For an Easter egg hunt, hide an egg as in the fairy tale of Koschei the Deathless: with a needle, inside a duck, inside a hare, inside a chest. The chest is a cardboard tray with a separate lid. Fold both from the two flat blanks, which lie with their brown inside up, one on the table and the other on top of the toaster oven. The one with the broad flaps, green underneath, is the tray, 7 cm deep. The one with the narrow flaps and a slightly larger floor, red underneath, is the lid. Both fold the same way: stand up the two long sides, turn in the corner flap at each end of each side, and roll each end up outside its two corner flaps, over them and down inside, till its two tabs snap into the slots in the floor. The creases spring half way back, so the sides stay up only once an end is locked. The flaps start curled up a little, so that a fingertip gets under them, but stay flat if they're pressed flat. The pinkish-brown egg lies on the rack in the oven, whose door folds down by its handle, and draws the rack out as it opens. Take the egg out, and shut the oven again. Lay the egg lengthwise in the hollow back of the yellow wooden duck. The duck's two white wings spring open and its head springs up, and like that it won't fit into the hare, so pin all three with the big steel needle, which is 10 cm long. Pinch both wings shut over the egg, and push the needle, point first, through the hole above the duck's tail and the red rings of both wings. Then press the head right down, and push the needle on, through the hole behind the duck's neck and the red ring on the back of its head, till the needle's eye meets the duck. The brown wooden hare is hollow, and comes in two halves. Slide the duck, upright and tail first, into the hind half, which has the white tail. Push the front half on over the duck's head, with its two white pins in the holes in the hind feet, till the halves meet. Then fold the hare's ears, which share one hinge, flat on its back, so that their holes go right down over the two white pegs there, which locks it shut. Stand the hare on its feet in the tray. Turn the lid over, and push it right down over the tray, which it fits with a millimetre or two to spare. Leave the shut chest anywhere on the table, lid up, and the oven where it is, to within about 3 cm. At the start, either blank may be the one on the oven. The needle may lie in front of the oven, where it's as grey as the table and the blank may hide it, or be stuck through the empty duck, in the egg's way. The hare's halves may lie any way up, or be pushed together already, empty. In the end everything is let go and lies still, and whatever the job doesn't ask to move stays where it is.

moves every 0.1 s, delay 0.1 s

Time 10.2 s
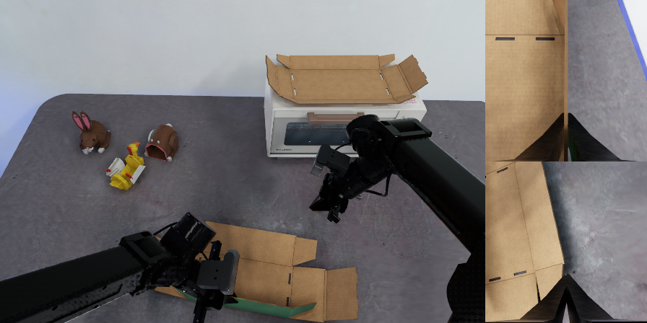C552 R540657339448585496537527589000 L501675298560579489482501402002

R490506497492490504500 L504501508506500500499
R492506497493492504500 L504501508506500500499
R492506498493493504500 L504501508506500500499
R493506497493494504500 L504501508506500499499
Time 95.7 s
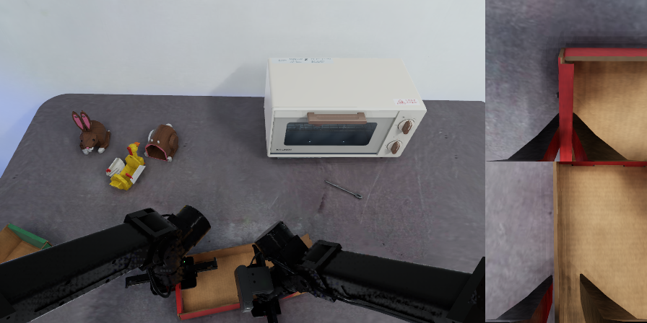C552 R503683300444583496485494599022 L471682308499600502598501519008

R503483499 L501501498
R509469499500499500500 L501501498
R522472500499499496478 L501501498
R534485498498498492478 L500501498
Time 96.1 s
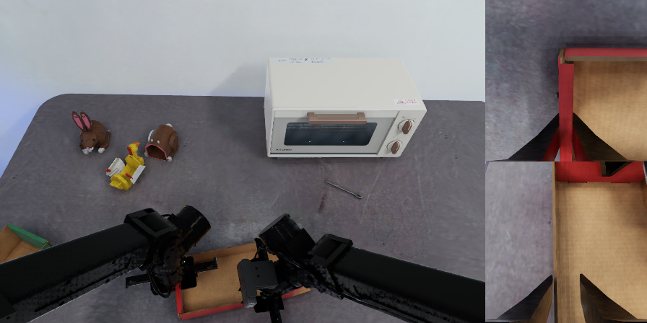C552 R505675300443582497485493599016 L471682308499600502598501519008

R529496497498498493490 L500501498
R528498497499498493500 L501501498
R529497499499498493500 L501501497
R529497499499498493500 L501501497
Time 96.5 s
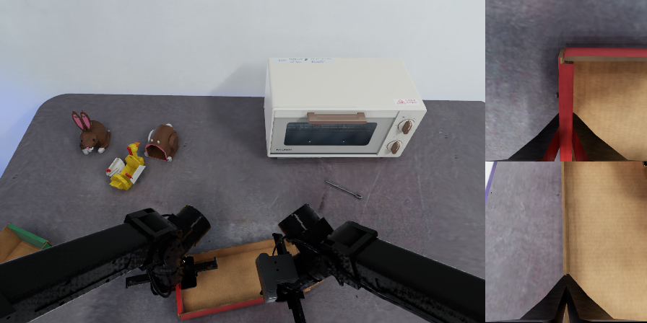C552 R515672300449586494483497599000 L471682308499600502598501519008

R518500498500498495500 L500501498
R515500498500498496500 L500501498
R516499499500499496500 L500501498
R517499499500499496500 L501501498
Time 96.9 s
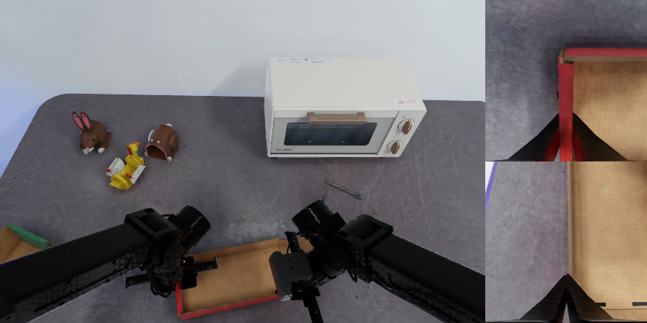C552 R522671300453588493482498598000 L471682308499600502598501519008

R514499499500499496500 L501501497
R511500499500499497500 L500501497
R510500499500499497500 L500501498
R511500499500499497500 L500501498
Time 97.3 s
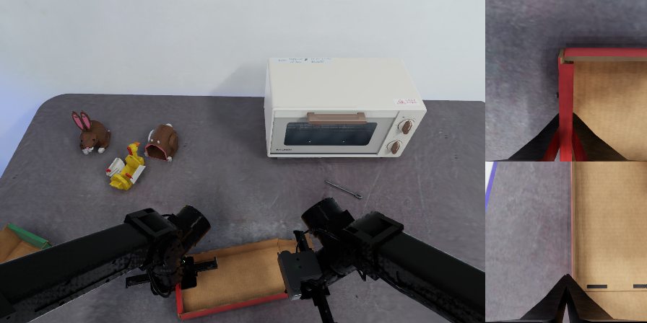C552 R526670300456589493481499598000 L471682308499600502598501519008

R511499499499499497500 L501501498
R509499499500499497500 L501501497
R506500499 L501501498
R504501499 L500501498
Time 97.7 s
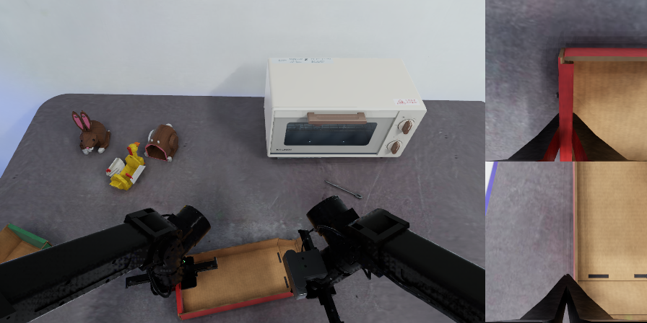C552 R529670300458590493481499598000 L471682308499600502598501519008

R503501499 L500501498
R503501499 L500501498
R503501499 L501501498
R503501499 L501501498
R502501499 L501501498
L500501498
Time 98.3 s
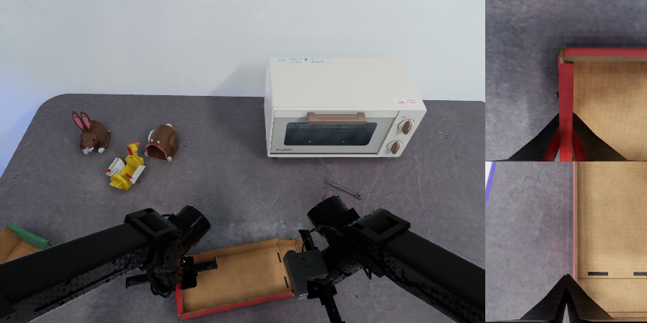C552 R530670300458591493481499598000 L471682308499600502598501519008

L500501498
L501501498
L501501498
L501501498
L501501498
R513505502 L500501498
R526511503 L500501498
R521522502 L501501498
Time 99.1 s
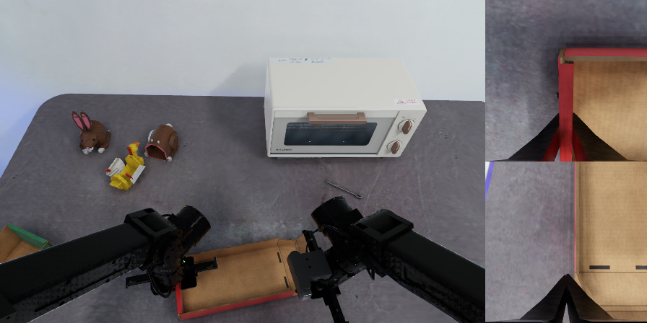C552 R533671301459591493481499598000 L471682308499600502598501519008

R509530500 L501501497
R498519509 L501501498
R493505517 L500501498
R491498519 L500501498
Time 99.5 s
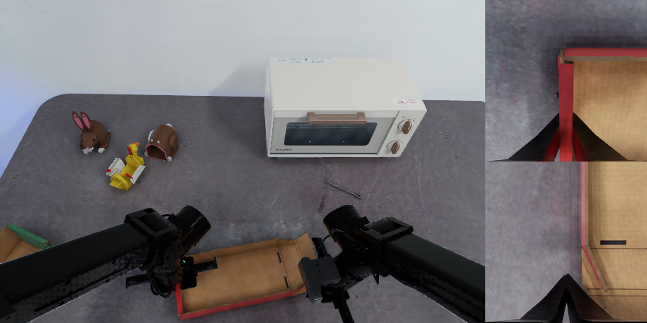C552 R538680302461592491481501598000 L471682308499600502598501519008

R491498516 L501501498
R488499513 L501501498
R485498511 L500501498
R489487520 L500501498
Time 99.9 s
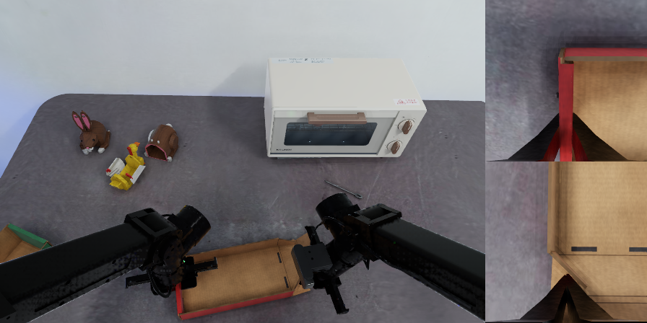C552 R535680308460591492480500598000 L471682308499600502598501519008

R496476530 L501501498
R498478535 L501501497
R498487532 L500501498
R497495522 L500501498
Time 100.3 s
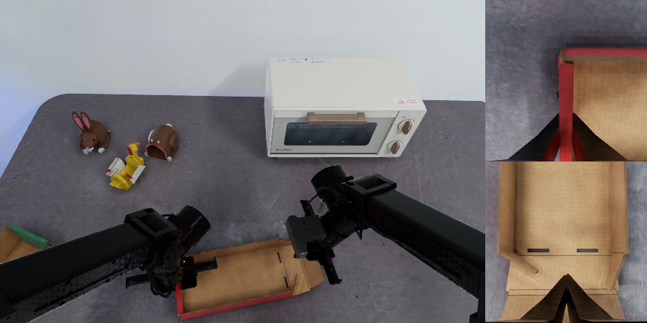C552 R533673320460591494481498598000 L471682308499600502598501519008

R496497524 L500501498
R495498529 L500501498
R496499525 L501501498
R497514514 L500501498
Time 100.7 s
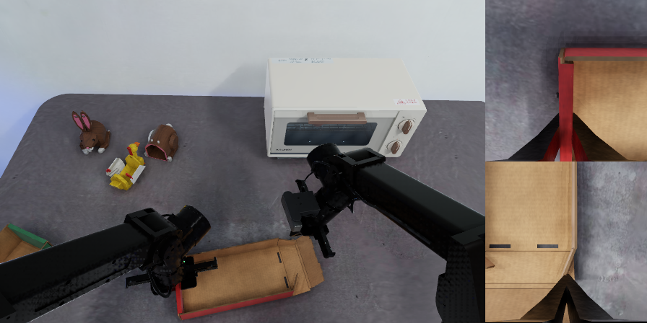C552 R532672332460591494481498598000 L471682308499600502598501519008

R497529509 L500501498
R497525507 L500501498
R497510498 L501501498
R498501489 L501501498
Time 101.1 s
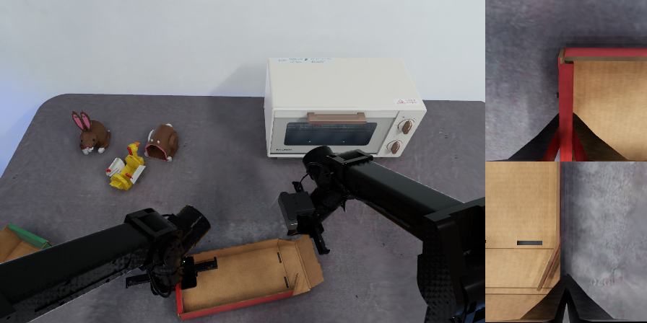C552 R532680334460591492481500598000 L471682308499600502598501519008

R497499484 L500501498
R496500484 L500501498
R492500485 L500501498
R489500485 L501501498
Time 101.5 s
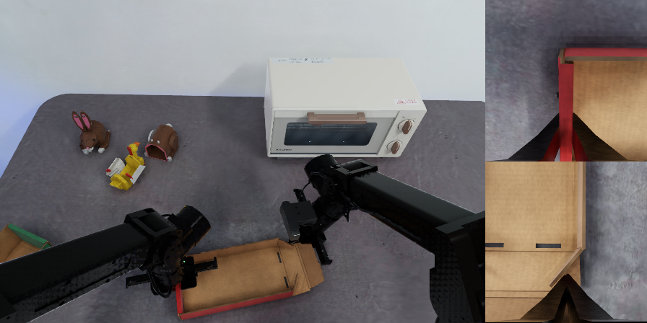C552 R532679329460591493480499598000 L471682308499600502598501519008

R497486487499501505500 L500501498
R508472489498502508500 L500501498
R519473487496501514500 L500501498
R526483482495499516500 L501501498
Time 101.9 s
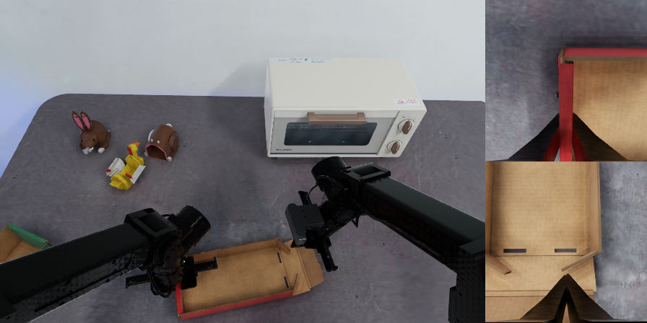C552 R533673325454588493482498598000 L471682308499600502598501519008

R518492485496498513500 L501501498
R519496492497498514500 L500501498
R526499497497499517500 L500501498
R521500497498499513500 L500501498
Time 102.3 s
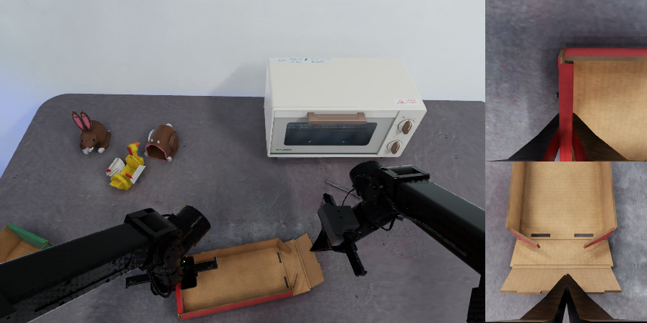C552 R543671321440579489482500598000 L471682308499600502598501519008

R509509497498498513500 L500501498
R505516499498498515500 L501501498
R506516499498499513500 L501501498
R498511499499499510500 L500501498
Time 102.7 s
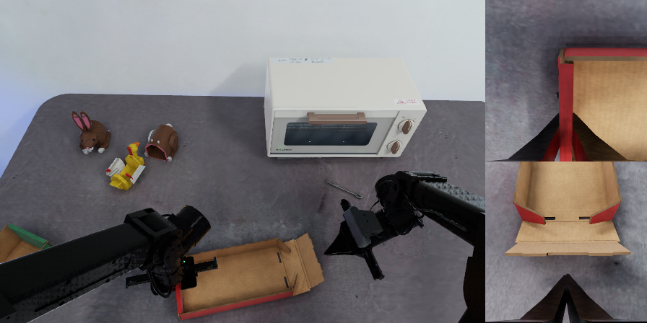C552 R550676321428568486481500598000 L471682308499600502598501519008

R493510498499499508500 L500501498
R493511499499500506500 L500501498
R494509500500500505500 L501501498
R495507500499500504500 L500501498
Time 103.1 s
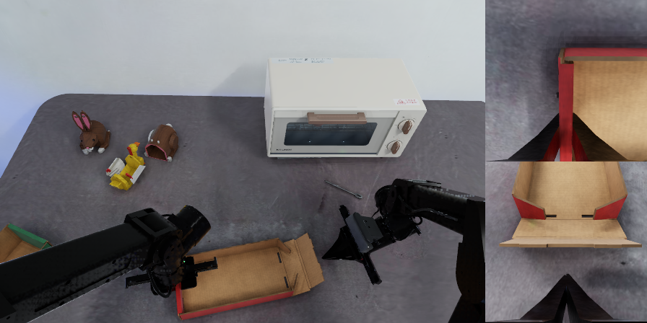C552 R548680321423562485480500598000 L471682308499600502598501519008

R495507499499500504500 L500501498
R495506499499500504500 L500501498
R495506499499500504500 L501501498
R495506499499500504500 L500501498
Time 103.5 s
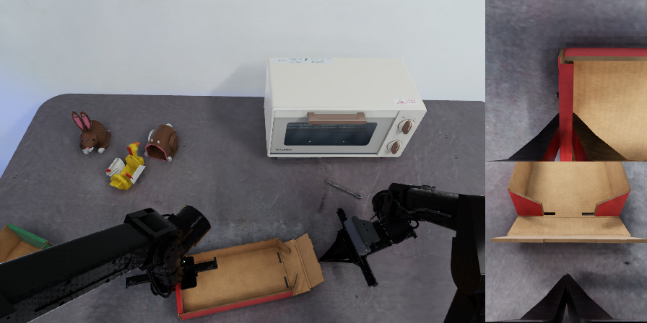C552 R547683321421559484480500598000 L471682308499600502598501519008

R496503499499500503500 L500501498
R497500499 L500501498
R497499499 L501501498
R498499499 L501501498
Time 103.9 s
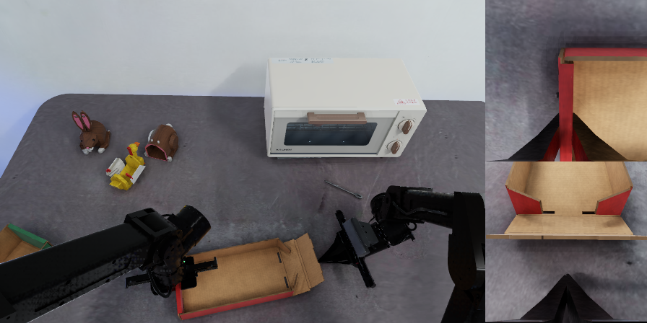C552 R547684321420558484480499598000 L471682308499600502598501519008

R498499499 L500501498
R498500499 L500501498
L500501498
L500501498
